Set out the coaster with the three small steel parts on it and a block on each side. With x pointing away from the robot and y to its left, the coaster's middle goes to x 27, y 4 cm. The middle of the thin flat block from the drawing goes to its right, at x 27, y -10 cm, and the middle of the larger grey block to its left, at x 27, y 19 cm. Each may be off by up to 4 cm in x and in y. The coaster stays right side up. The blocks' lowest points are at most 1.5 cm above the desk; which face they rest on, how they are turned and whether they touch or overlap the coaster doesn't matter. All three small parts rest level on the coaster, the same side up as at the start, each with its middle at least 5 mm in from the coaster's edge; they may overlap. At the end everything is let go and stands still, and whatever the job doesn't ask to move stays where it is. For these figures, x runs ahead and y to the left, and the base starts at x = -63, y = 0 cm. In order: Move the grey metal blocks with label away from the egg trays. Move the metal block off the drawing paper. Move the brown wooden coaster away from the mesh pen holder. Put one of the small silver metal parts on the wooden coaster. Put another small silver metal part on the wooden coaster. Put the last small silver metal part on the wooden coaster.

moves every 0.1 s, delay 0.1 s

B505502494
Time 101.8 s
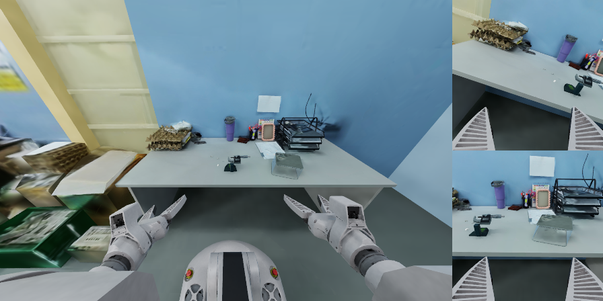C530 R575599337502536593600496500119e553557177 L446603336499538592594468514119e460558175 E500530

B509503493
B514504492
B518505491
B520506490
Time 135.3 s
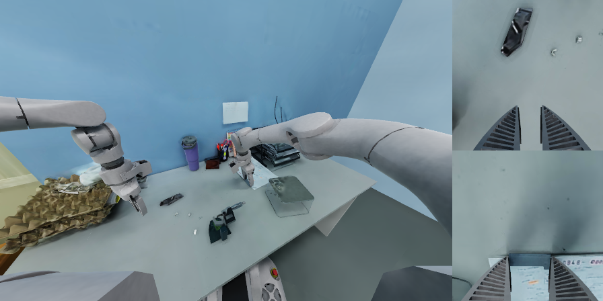C530 R537650400522597511453501588060e565545324 L414625330500600501588501453031e387499271 E500530

R498487501
R496487501
R497488501e498485503
R497493501e498487502
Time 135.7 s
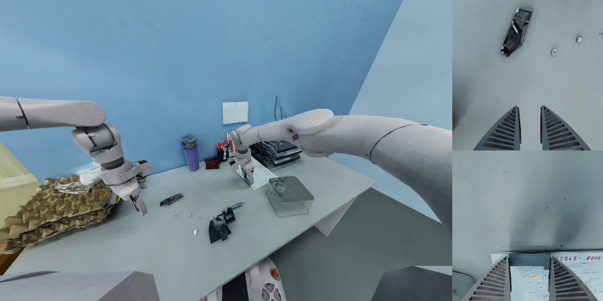C530 R537647400522597510453502588060e565543324 L414625330500600501588501453031e387499271 E500530

R497493504
R497497502
R499499501
hold
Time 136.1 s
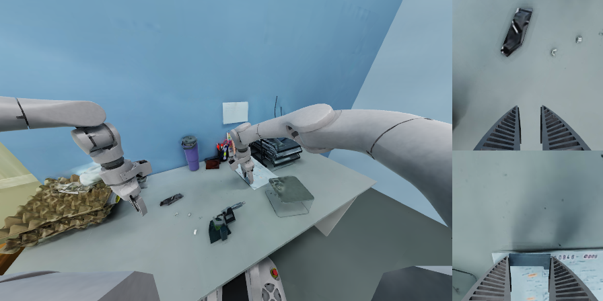C530 R536645400522597511453501588060e564541324 L414625330500600501588501453031e387499271 E500530

hold
R493499500500498500500
R486499499501497500500
R475499498502495501500
R467497498502494501500
R471497498502496501500
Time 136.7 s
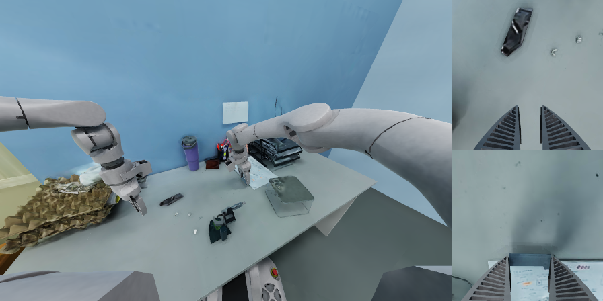C530 R527645399520597513447499585060e562540324 L414625330500600501588501453031e387499271 E500530

R469497499502495501500
R466497498503494501500
R463497498503494502500e485495499
R464497497502494502500
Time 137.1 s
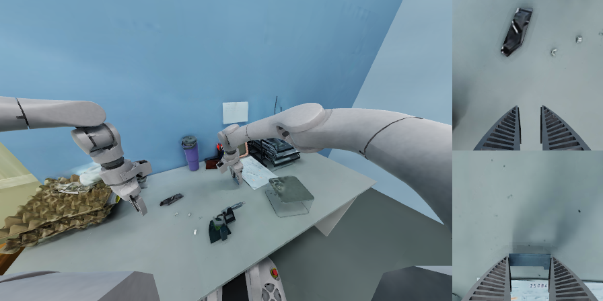C530 R516645398518597517442496581060e557540324 L414625330500600501588501453031e387499271 E500530

R464496499502493501500
R464498498502494501500
R477501496501496501500
R481504495501497501500
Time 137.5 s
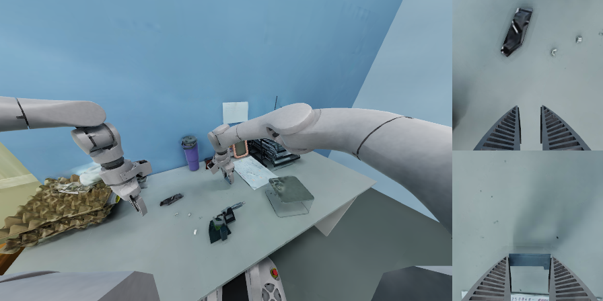C530 R503643398515597521436493576060e550540323 L414625330500600501588501453031e387499271 E500530

R481505497501497501500
R480506496501497501500
R483506496500497501500
R486504496
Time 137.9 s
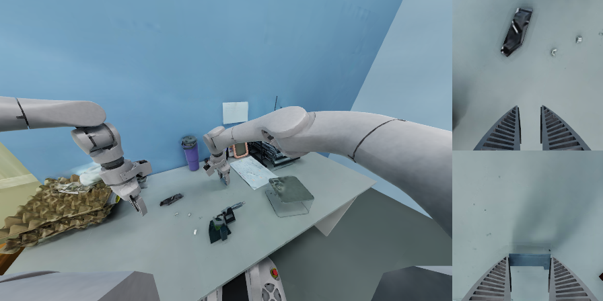C530 R497645397513596524433491574060e546542321 L414625330500600501588501453031e387499271 E500530

R490506497
R493508496
R494508496500499500500
R495508497
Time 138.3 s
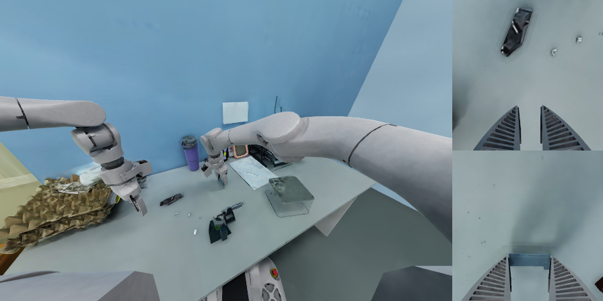C530 R494646397512596524432491573060e544544320 L414625330500600501588501453031e387499271 E500530

R495507498
R497506497
R499506497
R500507498
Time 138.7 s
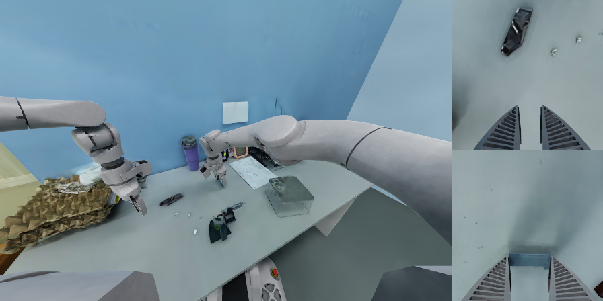C530 R493647397512596524432490573060e542546319 L414625330500600501588501453031e387499271 E500530

R500506498500499500520
R500504498500499500520
R502502499500500500512
R502500501
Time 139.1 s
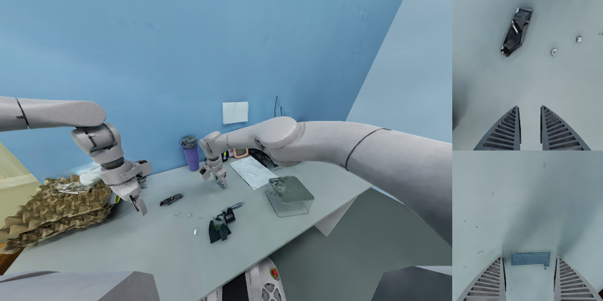C530 R492649396511596524431490572079e543546319 L414625330500600501588501453031e387499271 E500530

R502499502
R501499502
hold
hold
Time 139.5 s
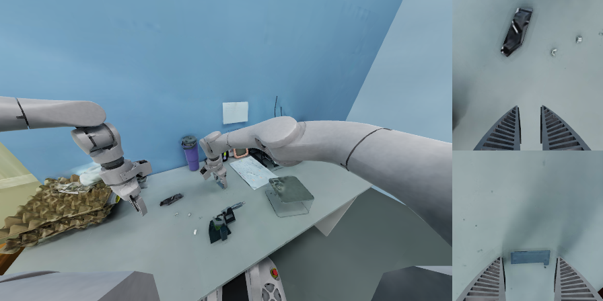C530 R493649396511596524432490572079e543546319 L414625330500600501588501453031e387498271 E500530

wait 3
R501495500 L504501507501499500500
R502489500 L508502514503498499500
R507483503499500499500 L513503523506496499509
R512480505 L517504528507495499509e510487512
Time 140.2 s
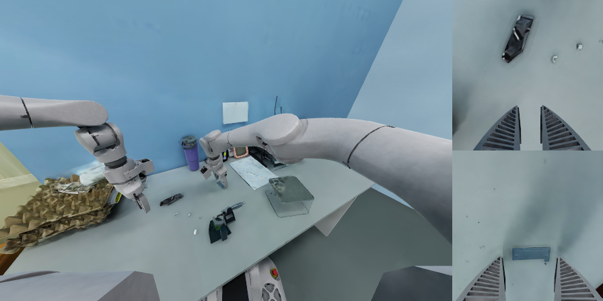C530 R495646397513596524432492573079e544544320 L417625335501600505590502456035e389497273 E500530

R511481505498500500500 L517504529507496499505e511487514
R516482507497501499500e507493503 L516501533508496499510
R520484509497501499500 L517503531508495498510
R523485509497500499500 L518505530508495498506
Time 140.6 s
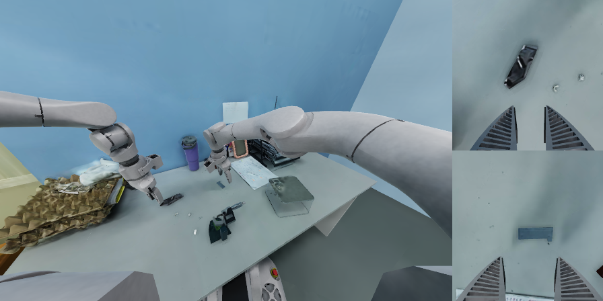C530 R501640399515597521432494574079e546541321 L423626347502599515592504461045e391494278 E500530

R517490506 L513504518505497499500
R516491507499500499500 L513505518505497499510
R519490507498500498500 L517505526507496498510
R522488509498500498500 L520505529507496498505
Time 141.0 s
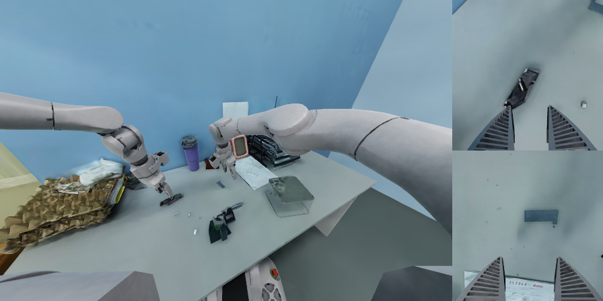C530 R509634403517597518433498574079e548540322 L430628359503596527595506468056e393495282 E500530

R514494504 L513505517504497499500
R508499501498500500500 L512506517504497499510
R508498501e495506498 L517505525506496499510
R506499500499499499500 L520506528507495498506
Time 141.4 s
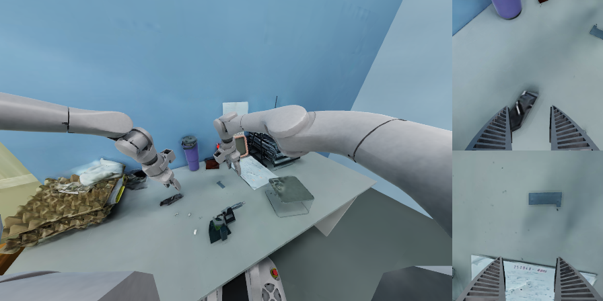C530 R514632405518597517433500575079e547541322 L435629368502594534596507473062e395496286 E500530

R505501498e495505498 L513506516505497499500e502509509
R500502498 L513506516505497499510e502511509
R500505496 L516506524506496498509
R499504497 L519508527507496498505
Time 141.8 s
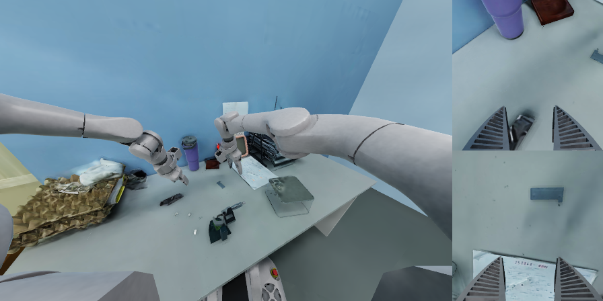C530 R516631406520597517433501575079e547543321 L442629379502590543597508479071e397499291 E500530

R498502497e496499499 L512507517504497499500
R498502497 L512506517504497499510
R498501498e496499499 L515505526507496499510
Re495498499 L519507529507495498506
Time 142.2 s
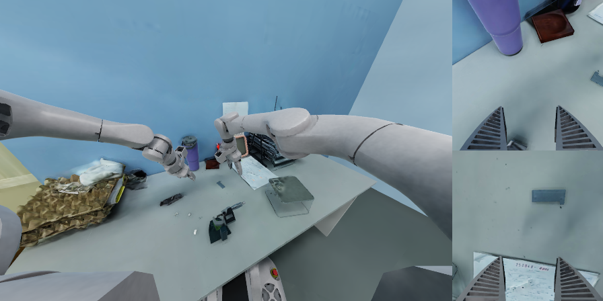C530 R516632405519597516433501574079e547543321 L448631391501585552599508485081e401502298 E500530

Re495498499 L512507517504497499500
Re495498499 L512507517504497499510e506515512
R500499502e495498499 L516505525507495499510e510519515
Re495498499 L516510526507495499505
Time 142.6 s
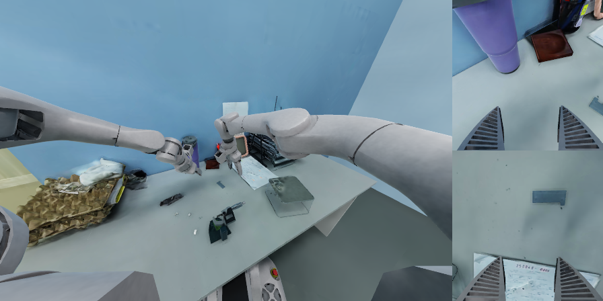C530 R516632405519597516433501574079e547543321 L454631400500581559599507490088e405506303 E500530

R499497501 L512509516504497499500
L512506518505497499510
Re496500498 L516505526507496499510
Re495501498 L519507529507496498506
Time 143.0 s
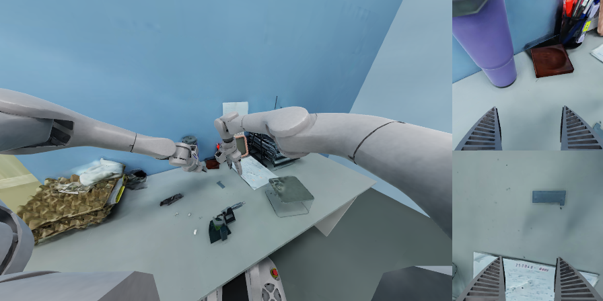C530 R515631405519597517432501574079e547542322 L459633409498575566600506497097e411512310 E500530

R502505497e495501498 L513507518504497499500
R501503498e495500498 L512506518505497499509
L517505526507496499509
L519507529508495499506
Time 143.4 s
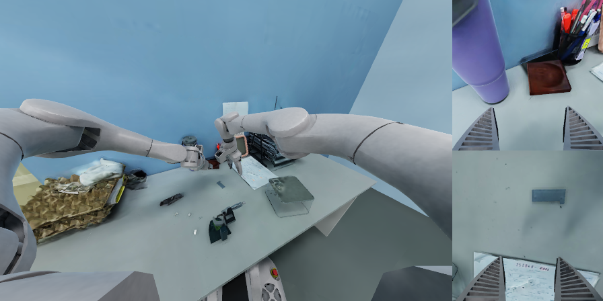C530 R516632405519597516433501575079e547542321 L466634422495568573600503503107e419519316 E500530

L514507517505497499500
L512507514504498499509
L512503518504497499509
L512504517504497499505
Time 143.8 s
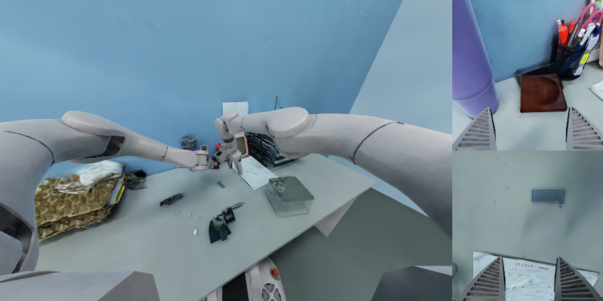C530 R516632405519597516433501574079e547542321 L471635429493563577600502507113e427525320 E500530

L510505513503498499500
L507505510503498499500
L506503508
L506503506502499500500
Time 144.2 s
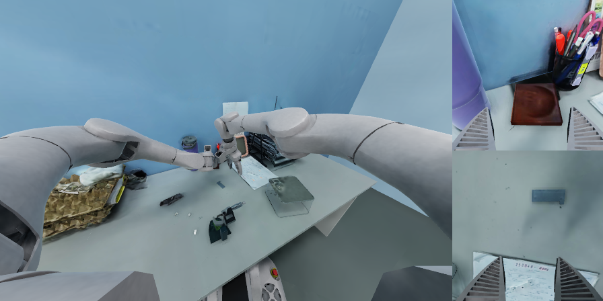C530 R516632405519597516433501574079e547542321 L474636435491559580599500511116e433529322 E500530

L505502506
L504502505501499500500
L503501504
L503502503501499499500
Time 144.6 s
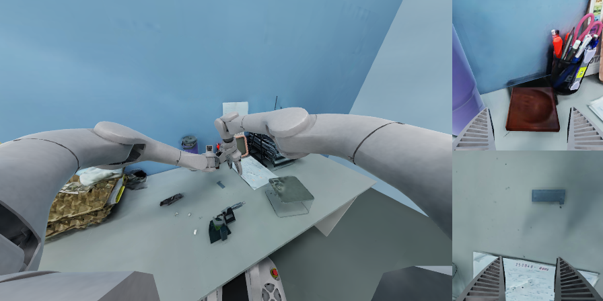C530 R516632405519597516433501574079e547542321 L476636437491557581599500511116e436531323 E500530

L502502504
L502502503501499499500e510500502
L502502501e509498501
L503497502
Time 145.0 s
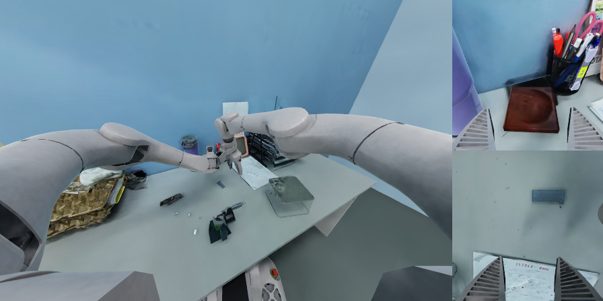C530 R516632405519597516433501574079e547542321 L477637438490557582599499513116e439532323 E500530

L500498502
hold
hold
hold
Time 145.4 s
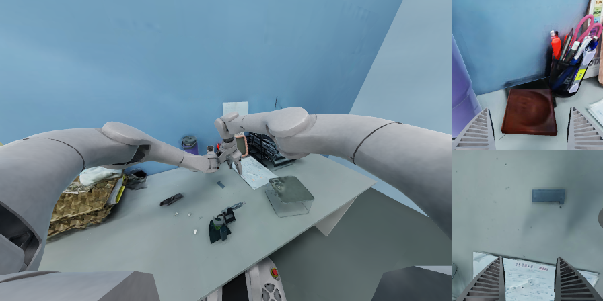C530 R516632405519597516433501574079e547543321 L477637439490556582599499513116e439532323 E500530

hold
Re495504498 L500503501500501500500
Re495504498 L500507502500502500500
R502504497 L499515504500503501500
L499522506500504501500
R499498502 L499522505499503501500
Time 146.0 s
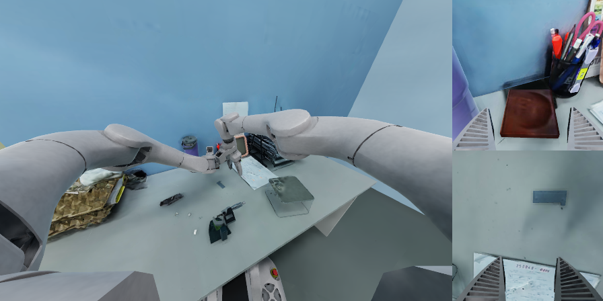C530 R516632404519597516433501574079e547544321 L477640441493556583599498510116e440534323 E500530

R500498502 L499519503499502501500
L501517503
L500517503
L501515502
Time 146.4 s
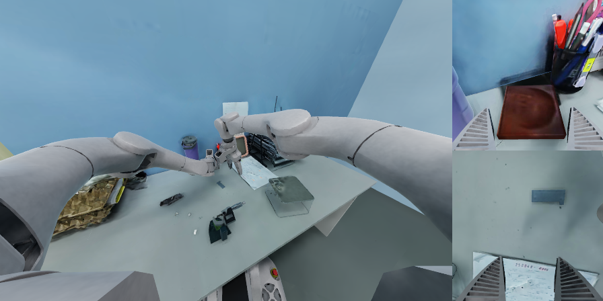C530 R516632405519597516433501574079e547544321 L476646444494555583600499508116e443539323 E500530

L501512501
L502510500
L501509500
L501506499499501500493
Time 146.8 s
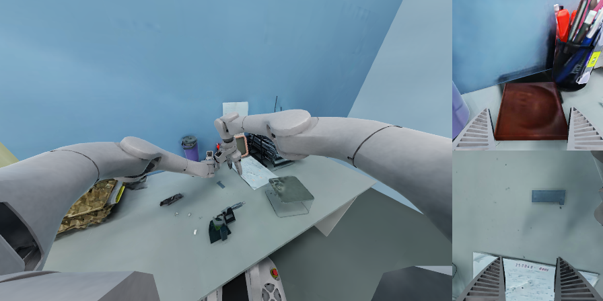C530 R516632405519597516433501574079e547544321 L476649445494555583600499507116e446542323 E500530

L501504498499501500493
L500503498500500500486
L500503498500500500486
L501502498500500500486
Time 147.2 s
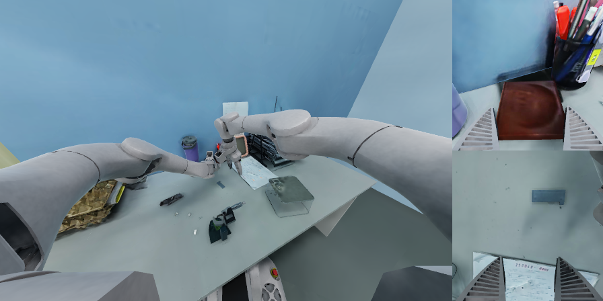C530 R516632405519597516433501574079e547544321 L476650445495556583600499507102e446543323 E500530

L501502498499500500486
L501502498499500500493
L500502499500500500493
L500500498500500500493
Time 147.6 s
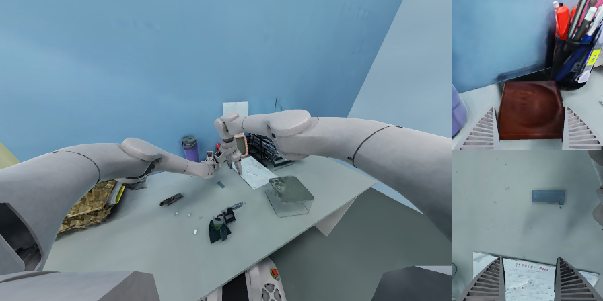C530 R516632405519597516433501574079e547544321 L476650445495556583600499507099e446542323 E500530

L500498498
L499490495
L497483492
L496481494500500500486
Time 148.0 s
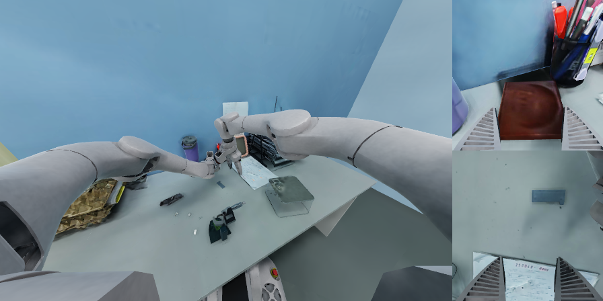C530 R516632405519597516433501574079e547544321 L476649443495557582600499507096e444541323 E500530

L496481497501500500487
L497487500501500500495e489495499
L498492502e494500499
L497500500
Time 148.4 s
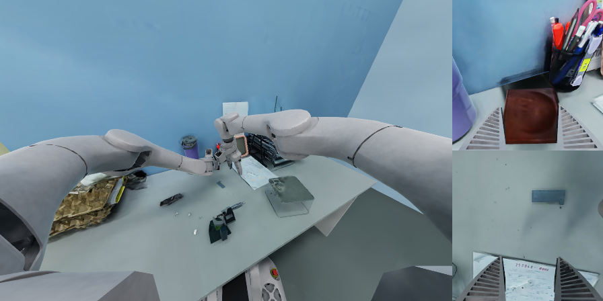C530 R516632405519597516433501574079e547544321 L476643441495556583600499507081e439537323 E500530

hold
hold
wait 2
R504499500e505497502 L500499502498499500509
R509499500e514492505 L501499503495499500509
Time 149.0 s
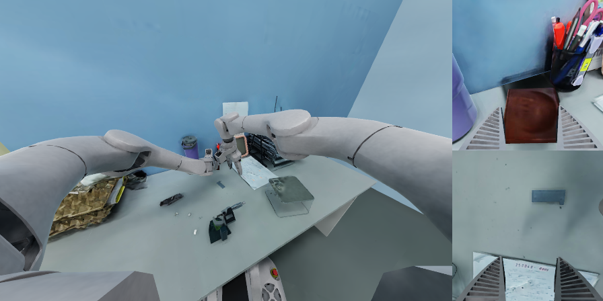C530 R516632405519597516433501574079e549543322 L475644441495558582600499507084e439536323 E500530

R519498500 L505495506491499500526
R525494503 L506494509489499499523
R521494503 L506492508492500499512
R517495503 L504494505495500500512
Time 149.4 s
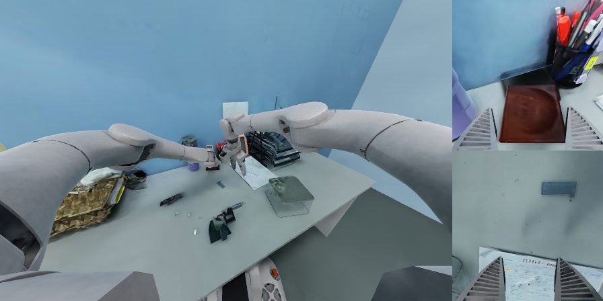C530 R523632404519597516433501574079e558539324 L476644443494568573600500509109e443532324 E500530

R515496502e514482503 L504496504497500500510
R515496502e512481502 L504496504498500499506
R510491505 L503497502498499499500
R508494503 L502496502
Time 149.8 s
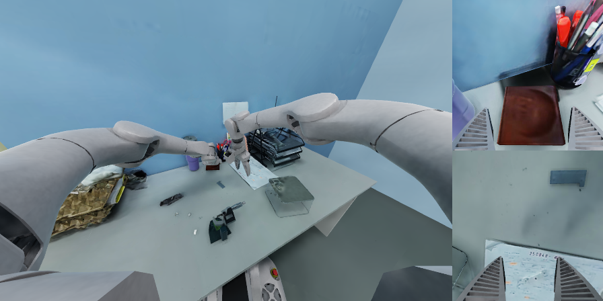C530 R528632404519597515433501574079e563535325 L476644443494571570600500509118e445531324 E500530

R507497502 L503496502499500500500
R507497502 L502497502
R507497501e502487500 L502497502
R507497501e502486500 L502498501
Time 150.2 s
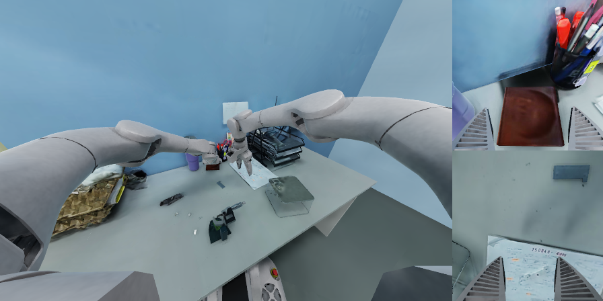C530 R531632404519597515433501574079e566533325 L477643444493572569600500510118e447531324 E500530

R503493504 L501498501
R501496502
hold
hold
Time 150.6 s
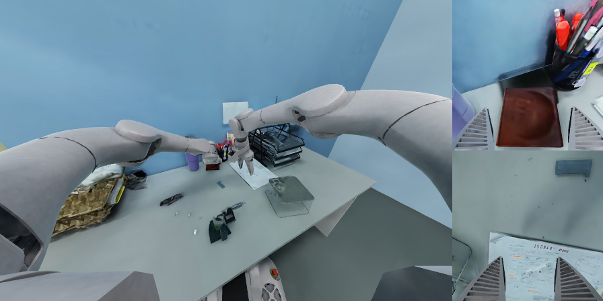C530 R532631405519597516433501575079e567530325 L477643444493572569600500510118e447531324 E500530

hold
hold
hold
hold
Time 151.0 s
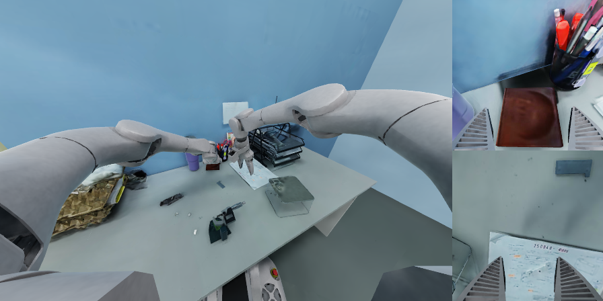C530 R532631405519597516433501574079e567530325 L477643444493572569600500510118e447531324 E500530

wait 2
L500506502500501500500
L499511504500503500500
L498516504
L497517503
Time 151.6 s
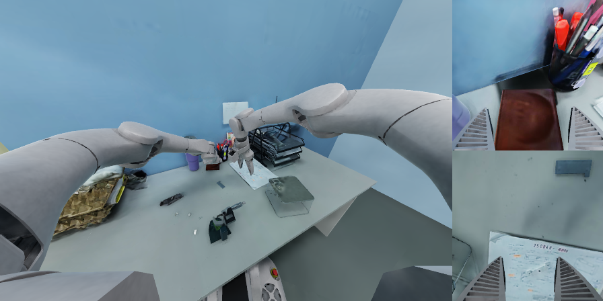C530 R532630405519597516433501574079e567530325 L477644446495572570600499508118e448532324 E500530

L499516502
L499514501
L500510500
L499508500
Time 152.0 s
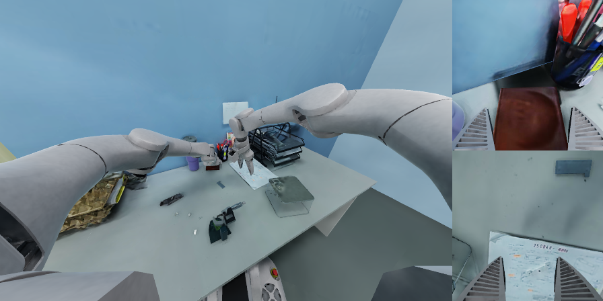C530 R532630405519597516433501574079e567530325 L477649447496572570600499507118e452536324 E500530

L499506499500500500493
L499504498500500500493
L499502499500500501486
L498501500500500501486
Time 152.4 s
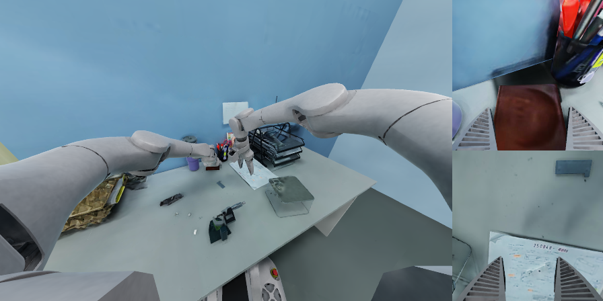C530 R532630405519597516433501574079e567530325 L477650447496572569600499507106e454538324 E500530

L499502500500500501486
L499503499500500500486
L499502499500500500486
L499502499500500500493
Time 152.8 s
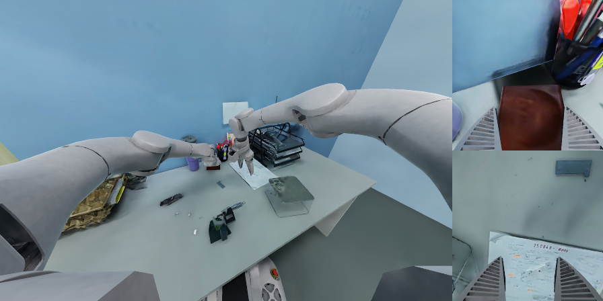C530 R532630405519597516433501574079e567530325 L477650448496572570600499507096e454538324 E500530

L499502498500500500493
L499500498500500500493
L499498498
L498490495
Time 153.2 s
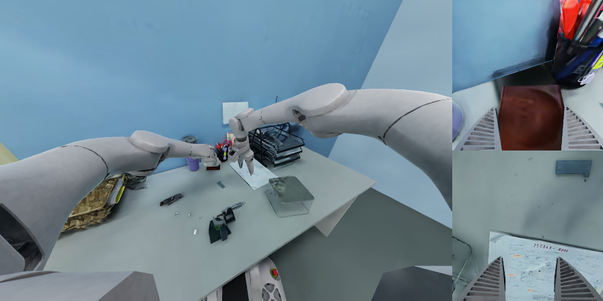C530 R532630405519597516433501574079e567530325 L477650447496571570600499507096e452537324 E500530

L497483491
L496480495
L496482497
L497489499
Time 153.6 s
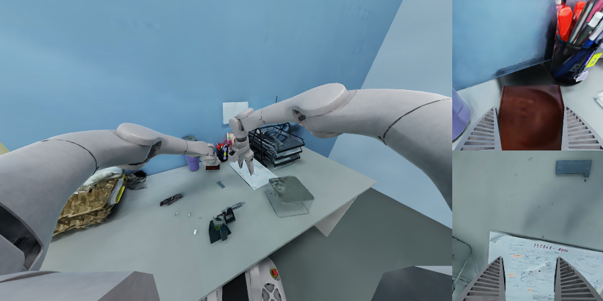C530 R532630405519597516433501574079e567530325 L476645443496572569600499507096e446532324 E500530

L498494502
L498497503
L499497503
L499497502
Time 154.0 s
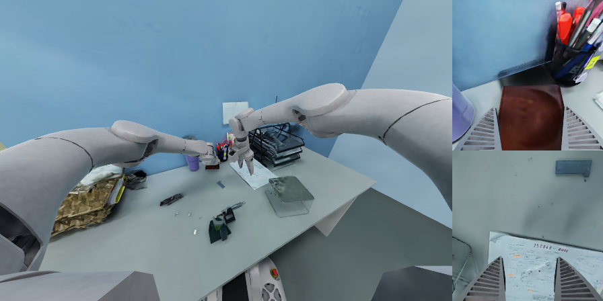C530 R532630405519597516433501574079e567530325 L476644443496572569600499507096e445531324 E500530

L499497502
L499497502
L500498501
hold
hold
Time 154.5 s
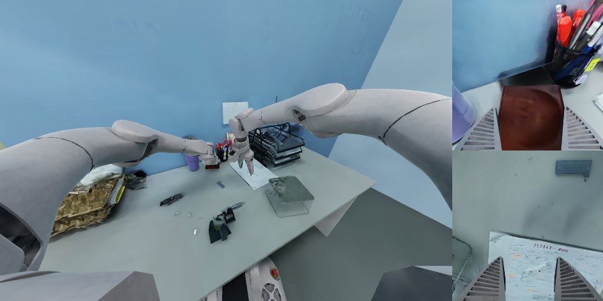C530 R532630405519597516433501574079e567530325 L476644444496572569600499507096e444530324 E500530

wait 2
L498500492
L496500484
L492499475
L490498469
L490498469
